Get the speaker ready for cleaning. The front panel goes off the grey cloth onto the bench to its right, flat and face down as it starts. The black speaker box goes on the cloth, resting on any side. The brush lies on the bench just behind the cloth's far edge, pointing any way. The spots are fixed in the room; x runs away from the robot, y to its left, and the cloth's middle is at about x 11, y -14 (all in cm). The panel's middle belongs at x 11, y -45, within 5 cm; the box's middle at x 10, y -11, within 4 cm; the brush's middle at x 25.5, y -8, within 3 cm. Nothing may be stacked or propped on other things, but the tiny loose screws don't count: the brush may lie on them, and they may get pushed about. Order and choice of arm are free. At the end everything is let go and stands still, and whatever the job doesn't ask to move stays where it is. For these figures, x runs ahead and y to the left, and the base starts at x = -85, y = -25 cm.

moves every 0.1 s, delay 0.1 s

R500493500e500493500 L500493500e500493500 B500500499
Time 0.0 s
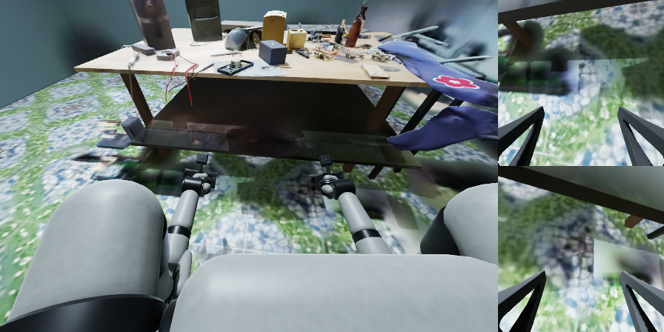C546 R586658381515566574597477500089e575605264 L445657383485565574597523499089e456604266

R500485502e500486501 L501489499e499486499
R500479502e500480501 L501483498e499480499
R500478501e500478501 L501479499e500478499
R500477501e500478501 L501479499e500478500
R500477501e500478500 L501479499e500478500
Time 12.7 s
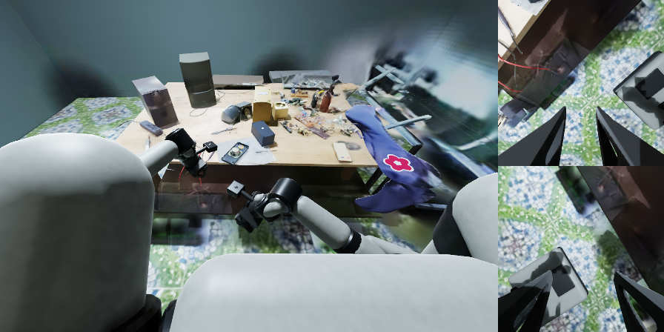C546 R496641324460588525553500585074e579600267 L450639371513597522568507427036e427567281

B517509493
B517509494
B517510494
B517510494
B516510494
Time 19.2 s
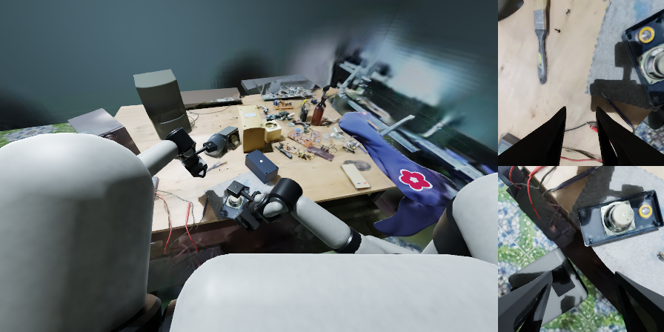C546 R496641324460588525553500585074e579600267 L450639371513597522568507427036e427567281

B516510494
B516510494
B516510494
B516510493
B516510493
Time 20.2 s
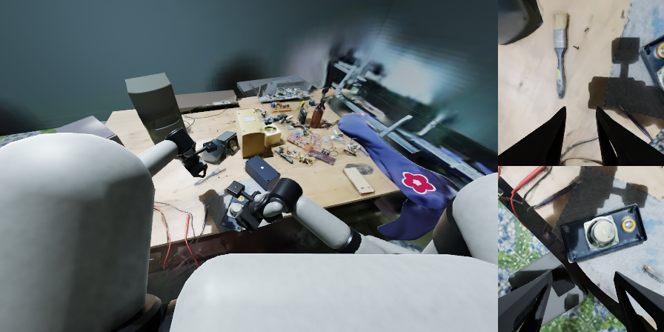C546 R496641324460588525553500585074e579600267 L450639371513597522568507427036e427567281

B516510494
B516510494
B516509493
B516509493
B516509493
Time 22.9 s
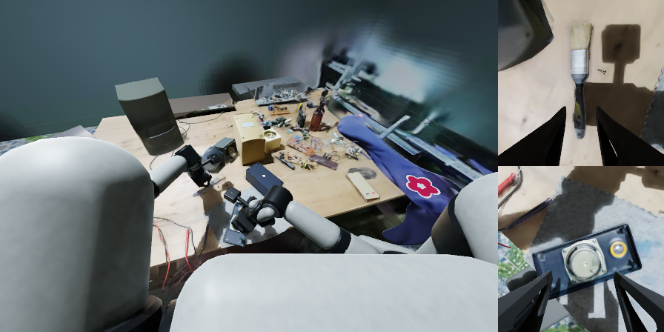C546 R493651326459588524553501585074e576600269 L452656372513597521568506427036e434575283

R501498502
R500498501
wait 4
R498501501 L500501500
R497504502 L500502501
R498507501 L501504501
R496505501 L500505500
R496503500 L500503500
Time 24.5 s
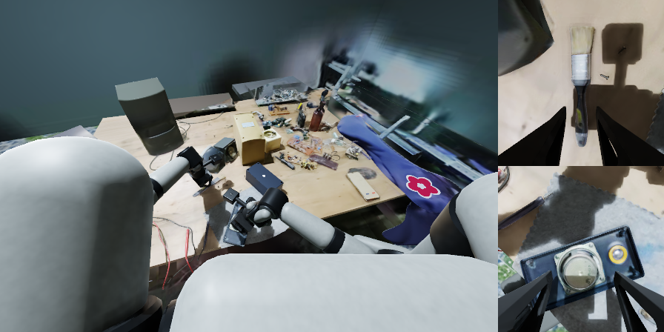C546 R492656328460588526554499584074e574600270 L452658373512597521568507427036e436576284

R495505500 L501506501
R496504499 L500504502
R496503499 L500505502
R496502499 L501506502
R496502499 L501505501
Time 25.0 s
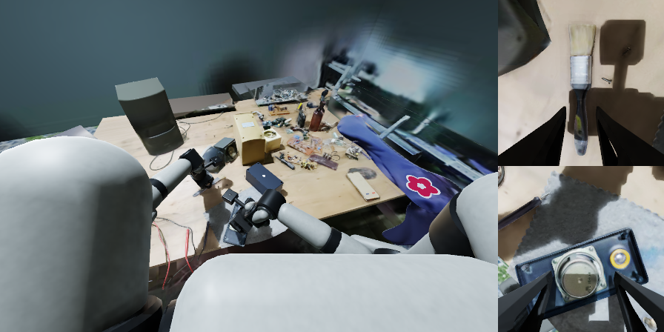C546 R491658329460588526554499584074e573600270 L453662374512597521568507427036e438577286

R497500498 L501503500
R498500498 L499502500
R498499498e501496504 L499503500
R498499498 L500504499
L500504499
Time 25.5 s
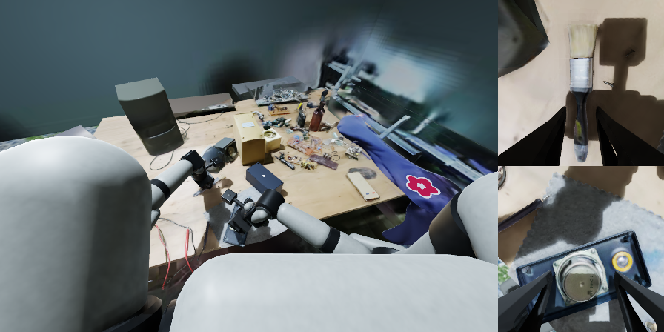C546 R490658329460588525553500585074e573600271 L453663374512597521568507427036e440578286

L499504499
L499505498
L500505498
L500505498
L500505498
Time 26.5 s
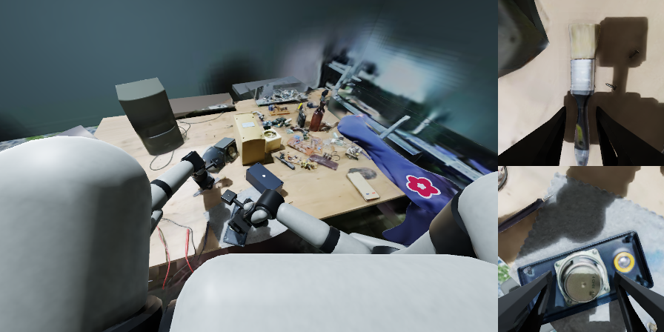C546 R489659329460588525553500585074e573600271 L453665375513597521569507428036e441579287

R500499500500500500460 L500501499500500500464
R500499500500500500460 L500501499500500500479
R500499500500500500460 L500501499500500500487
R500499500500500500460 L500500499500500500487
R500499500500500500460 L500500499499500500487
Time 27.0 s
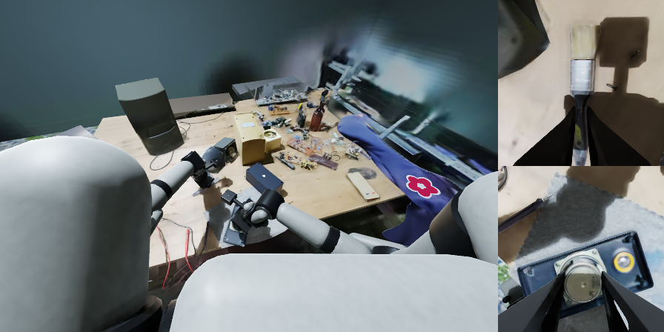C546 R489659329460588525553500585043e573600271 L453665375512597522568507427013e441579287

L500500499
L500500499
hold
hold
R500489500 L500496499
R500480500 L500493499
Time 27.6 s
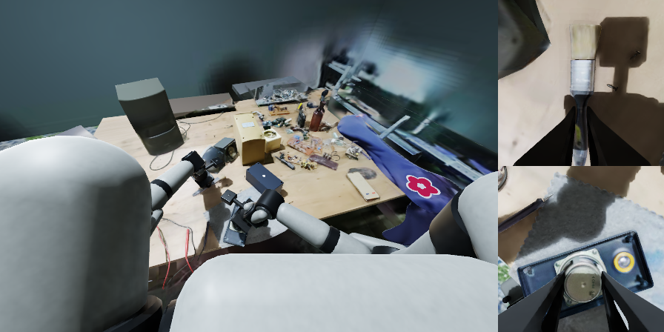C546 R490659329460588525553500585043e573599271 L453665375512597521569507428013e441578287

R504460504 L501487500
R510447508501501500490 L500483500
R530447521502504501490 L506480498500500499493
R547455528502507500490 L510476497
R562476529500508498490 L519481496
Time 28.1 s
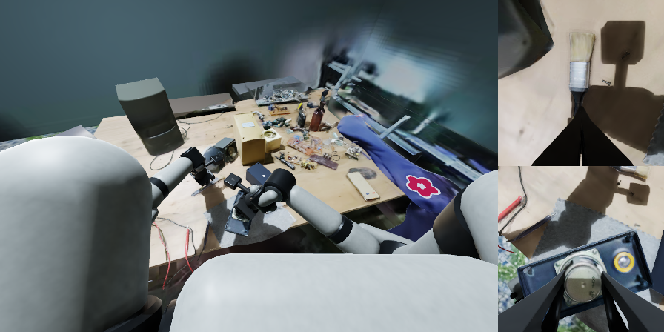C546 R497638333460587527556500583043e577597273 L454659374512597521569507428000e438577286

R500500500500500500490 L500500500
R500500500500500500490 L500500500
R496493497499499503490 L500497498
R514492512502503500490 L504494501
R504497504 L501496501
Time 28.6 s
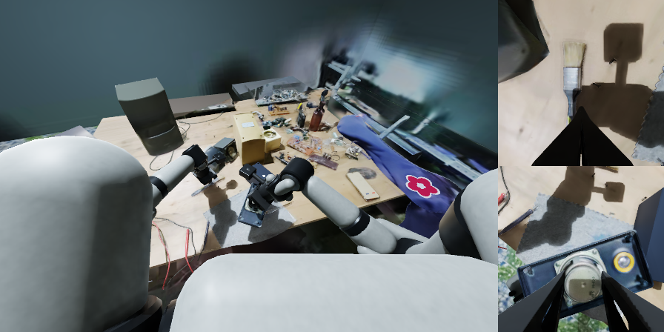C546 R506635337462588528560500580043e582595273 L457657373512597522569507428000e437577285

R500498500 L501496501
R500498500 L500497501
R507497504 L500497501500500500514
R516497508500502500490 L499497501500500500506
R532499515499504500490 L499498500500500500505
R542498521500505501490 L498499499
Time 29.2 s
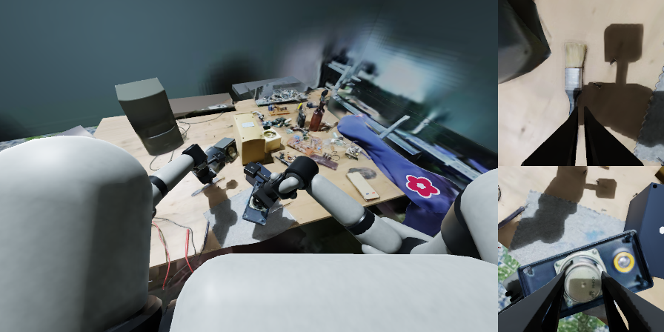C546 R511635339463588529561500579043e586593273 L456656374512597522569508428005e437576285

R553500526500506500490 L498500499500500500505
R558500528500506500490e535471500 L498500499
R561500529500507500490e534469501 L498501499500501500506
R566501530500507499490 L498501499
R564502531500507499490 L497501499500501500507
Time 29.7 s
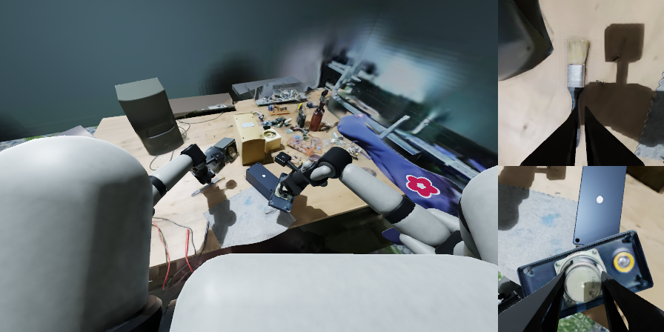C546 R537636352465588533570500572043e600584272 L455656374512597522569508428009e436576285

R561503529499507499490 L496501499499501500505
R558509528499507500490 L496502498499502500508
R557514528500506500490 L496501499500502500506
R545523521501505500490 L496501499500502500508
R531526515501504500490 L496501499499501500506
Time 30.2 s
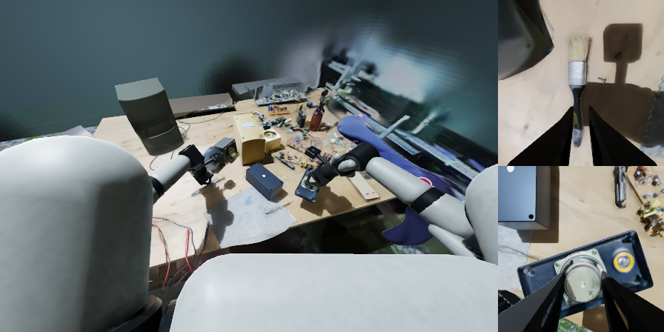C546 R566643366470588536577501563043e606576272 L454656374513597522567508426019e436576285

R514526508 L496502499499501500508
R504524504 L496500500500501500505
R500520501 L497500500500501501506
R497517499 L496500499
R497515498 L497500500500501500505
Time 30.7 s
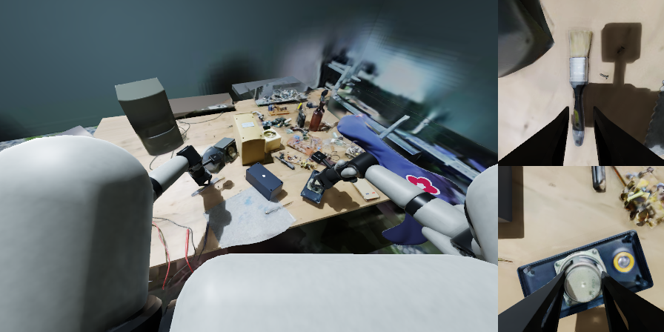C546 R574653370472588539579499561043e603578274 L452657373513597521567507426029e435575285

R498512499 L496500500
R498508500 L496500500
R499506499 L497501499
R499504499 L498500499
R499502499
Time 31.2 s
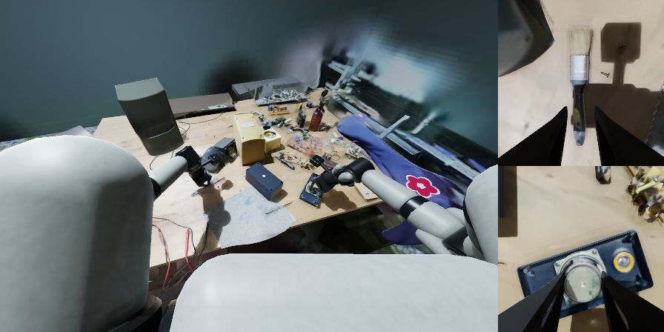C546 R573657370472588538579499561043e602580274 L451657373513597520566507425033e435575284

R499502499
R499501499
hold
hold
hold
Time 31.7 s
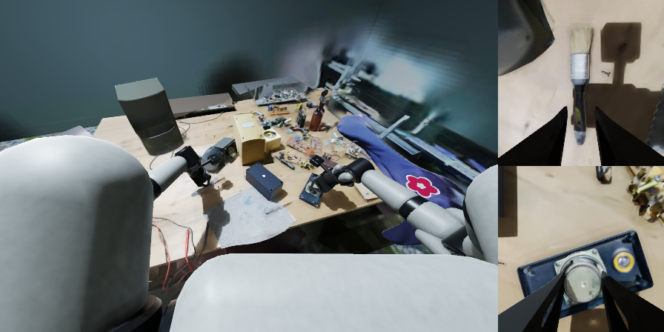C546 R573658370471588538579499561043e601580274 L451657373513597520566507425033e435575284

hold
hold
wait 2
L500502501
L500505502
L501506501
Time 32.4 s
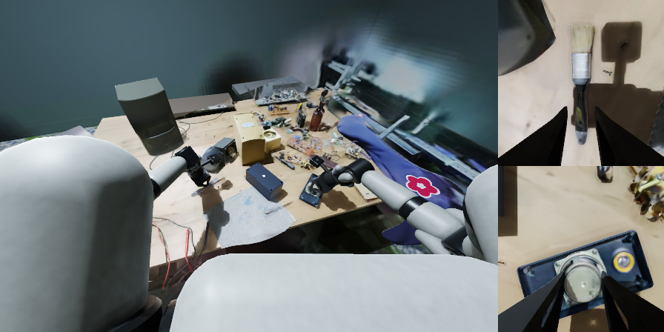C546 R573658370471588538579500561043e601581274 L450658373512597520566507425033e435575284

L504505502
L503505503
L501505502
L502505502
L503506503
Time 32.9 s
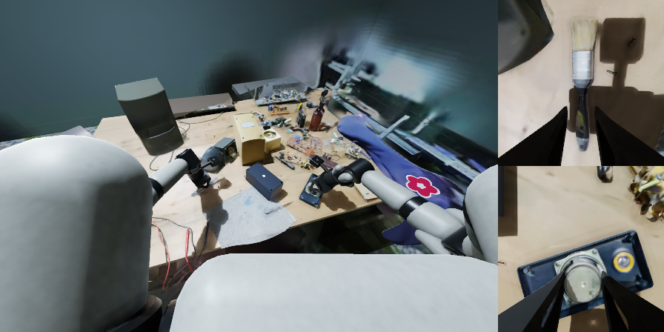C546 R573658370471588538579500561043e601581274 L450661374512597520566507425033e437576285

L502506502
L503504501
L502503501
L501504500
L501505500
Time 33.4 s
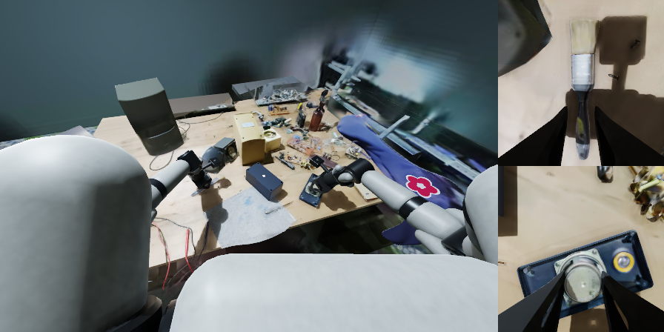C546 R573658370471588538579500561043e601581274 L450663374513597520565507425033e439577286

L502505500
L502504500
L501504500
L501505500
L500500500
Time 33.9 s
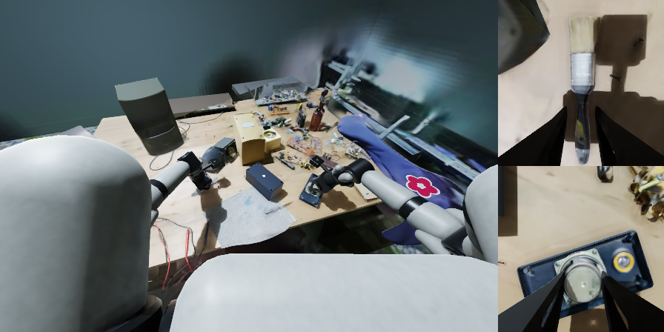C546 R573658370471588538579500561043e601581274 L451665374513597520566506425034e439577287

hold
hold
hold
L501500500500500500465
L501500500500500500465
L500500500500500500480
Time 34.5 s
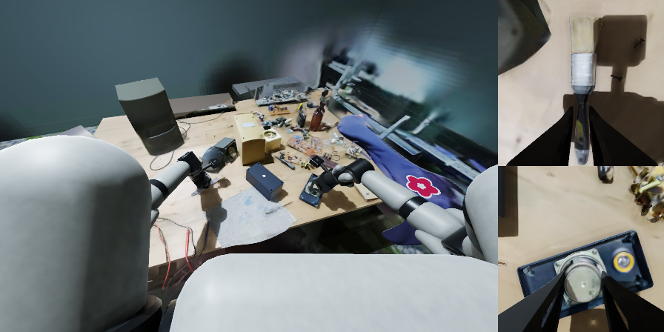C546 R573658370471588538579500561043e601581274 L451665374513597520566507425017e439578287

L500500500500500500486
L500500500500500500486
L500500500500500500486
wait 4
L500491499
L500482500
L514471497
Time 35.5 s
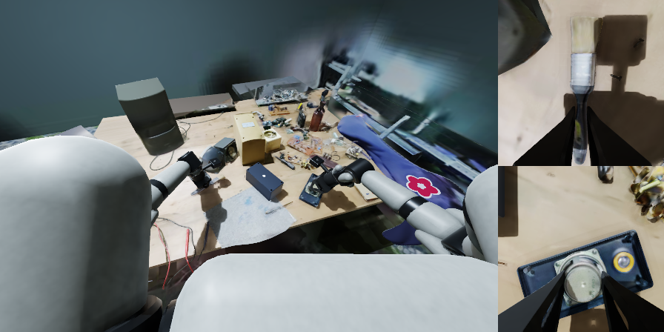C546 R573658370471588538579500561043e601581274 L451664374513597520566507425014e439577286

L527467492
L538478491
L540492489
L532506489
L528514488
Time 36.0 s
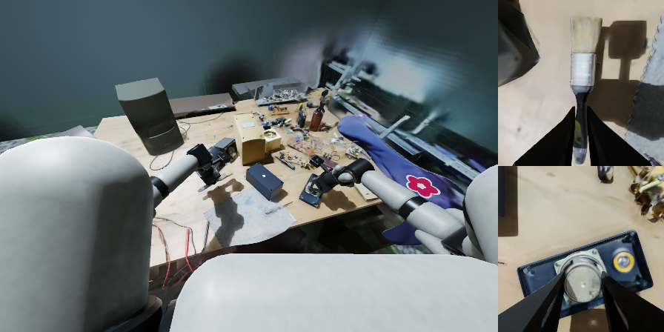C546 R573658370471588538579500561043e601581274 L463655371511597522566509425014e436577284

L517515493
L508514497
L504512499
L504508500
L503505501
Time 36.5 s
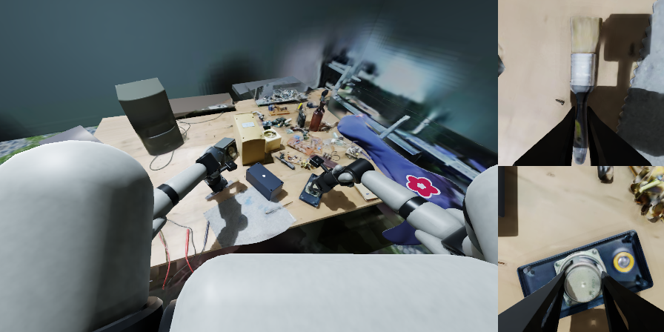C546 R573658370471588538579500561043e601581274 L468663368513597520566507425014e440581284

L502503502
L503501502
L503499501
L503498501
L502497501
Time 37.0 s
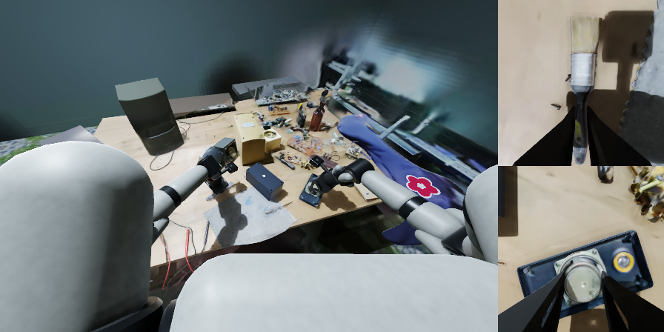C546 R573658370471588538579500561043e601581274 L469665368513597520566507425014e441582284

L502498501
L502498501
L502498501
L501498501
L501498500
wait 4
R500499500500500500520 L500499500500500500522
R500499500500500500520 L500499500500500500522
R500500500500500500518 L500499500500500500519
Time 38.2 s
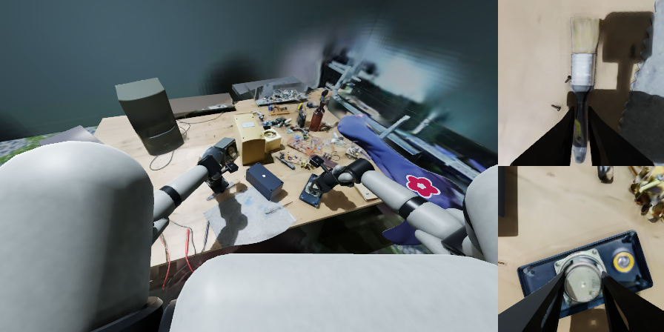C546 R573658370471588538579500561050e601581274 L469664368513597520566507425024e441582284

hold
hold
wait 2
R500491500 L500495500
R499482500 L500491500
R493466499 L499484500
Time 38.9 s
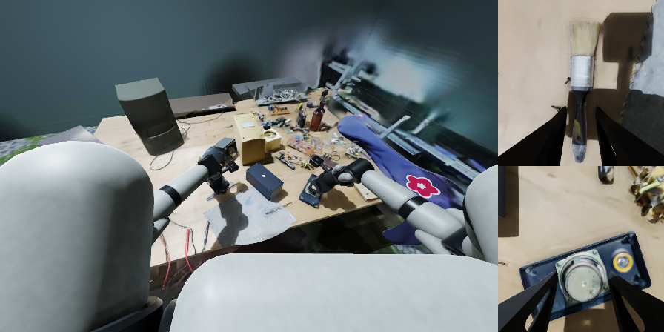C546 R572657370471588538579500562060e602580274 L470663368513597521565507425034e441582284

R491456499 L497481499
R476451505501500499509 L496472501
R461453506502500499509 L497467500
R442471504502499500513 L492464496499500499500
R433487502501498501509 L487462493
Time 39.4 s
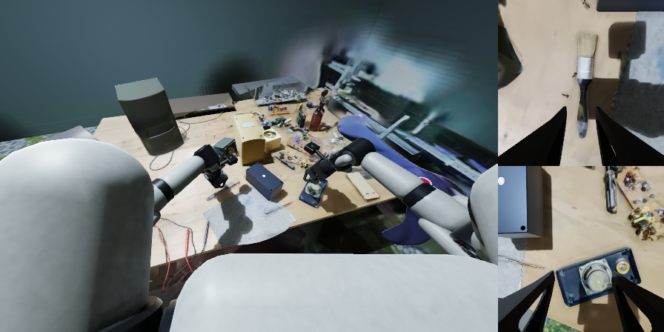C546 R561638370471588537579500561070e602578276 L469651368514597521566507425034e436577283

R433497500500498501512 L477468489500499499500
R438497501501499500508 L470472487500499498500
R450500502501499499509 L462483482499499498500
R458501503501499500506 L462495476498499498500
R471504505500500499506 L462502474498499497500
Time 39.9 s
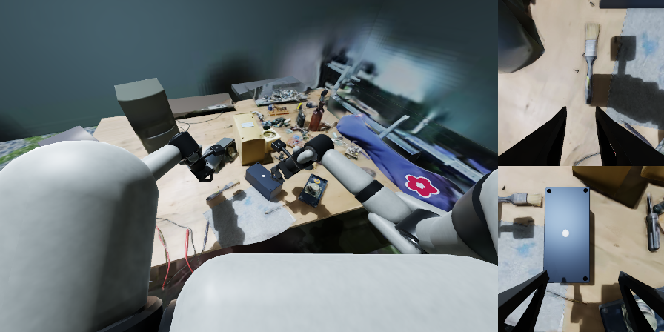C546 R530637370468587537577501564086e586585284 L457637362517596522566506425035e423569276

R479506506 L464503475499499497500
R487508505 L465503477499499498505
R492508506 L469504478498500498505
R496507506 L474503482499500498500
R497505505 L478502485
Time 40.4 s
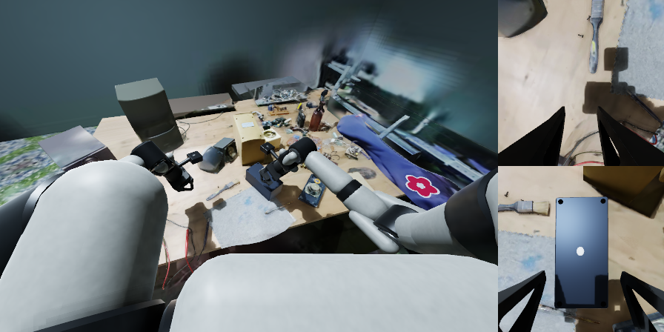C546 R522643372469588536577501564089e578587287 L441637352522595522567502426038e414563264

R497503504 L485502489499499499500
R498503504 L488502492
R498501503 L493500497
R498498501 L496499499
R498497501
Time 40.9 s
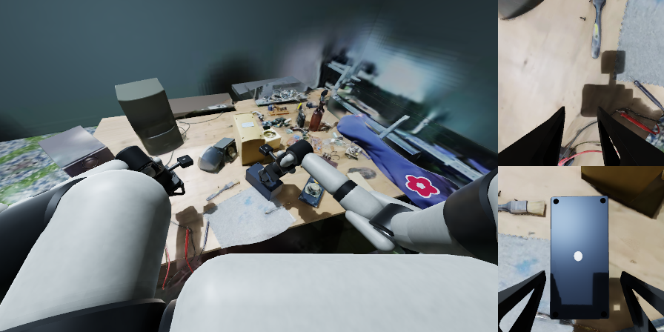C546 R521645373470588537577500563089e577587288 L435638348522595521567500426039e411560259

R499497501
R499497501
R499497500
R499498500
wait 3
R498501500
R496503500
R495504500
R497506501
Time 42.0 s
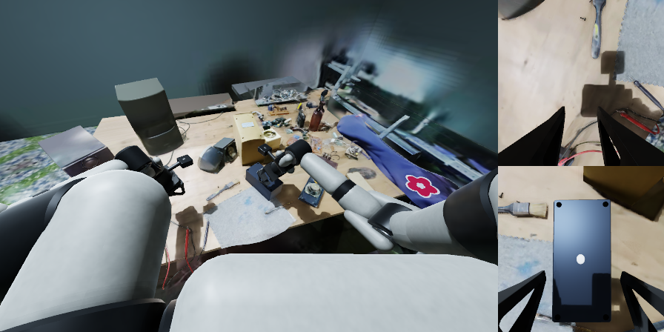C546 R520645373469588537577500564089e576587288 L435638348523595521567500426039e411560259

R498507502
R498506501
R497505501
R497506502
R498506502
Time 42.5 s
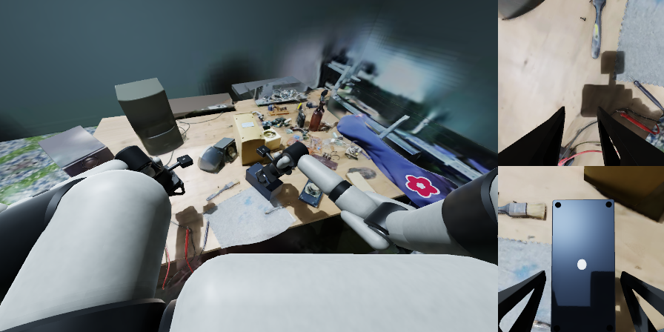C546 R519648374470588537577499564089e574587288 L435638348523595521567500426039e411560259

R498505502
R497505503
R497505502
R497505502
R497505503
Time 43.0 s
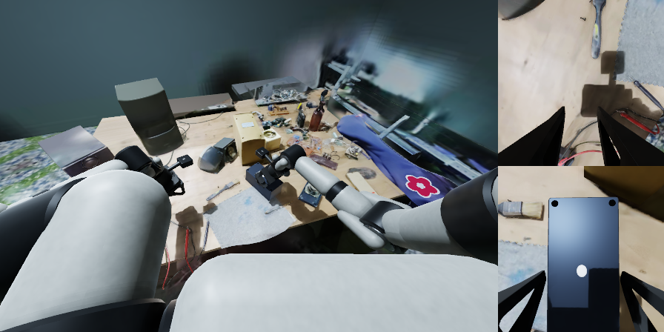C546 R518651375470588537577499564089e572587289 L435638348523595521567500426039e411560259

R497505502
R497505502
R497505502
R497505502
R498502501
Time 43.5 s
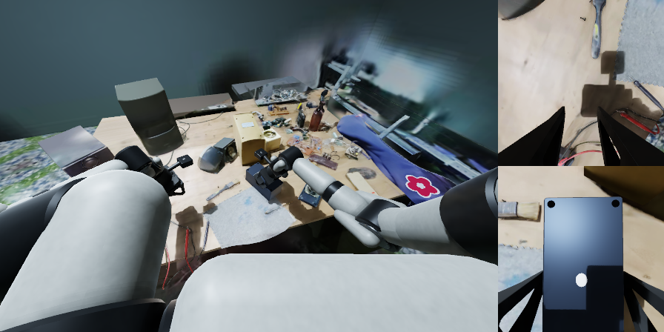C546 R517654377470588537577499564089e570587290 L435638348523595521567500426039e411560259

hold
R500499500500499501460
R500499500500499501460
R500499500500500500460
R501499501500500500460
